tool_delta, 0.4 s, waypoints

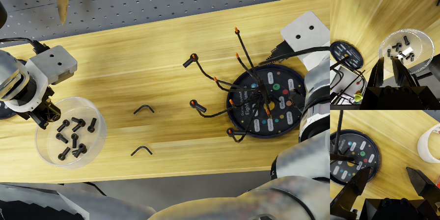R 4 681 351, -16 87 46, 89 -7 45, 82. L -425 643 349, -11 99 10, 66 15 -74, 17. Camera 697, -30 85 43, 94 33 0

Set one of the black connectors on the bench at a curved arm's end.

R497500501500498501500 L499508529500500500501
